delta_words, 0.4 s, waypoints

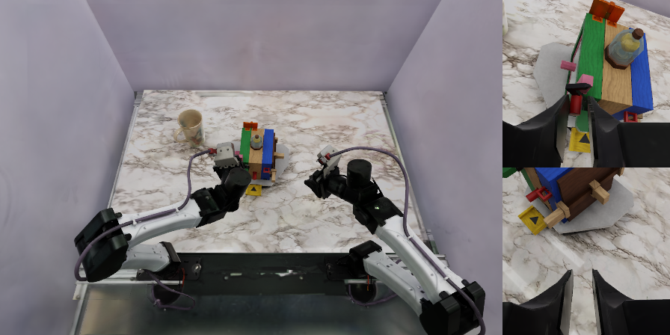R 192 783 405, -63 42 66, 72 0 69, 21. L -37 770 454, 4 25 97, 95 -30 4, 20. Camera 951, 1 87 50, 100 -1 0

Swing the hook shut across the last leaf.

R right 0 L right 9 up 2 near 5 cw 2 tipleft 13 close 1
